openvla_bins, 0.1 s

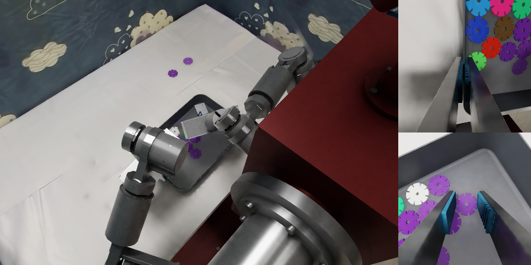R 2 -19 876, -18 3 98, 94 -29 18, 29. L -94 110 785, 4 34 94, 66 -72 23, 2. Camera 761, 0 -51 -86

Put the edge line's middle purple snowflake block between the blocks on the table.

127 126 125 128 128 128 88 128 128 128 128 128 128 0
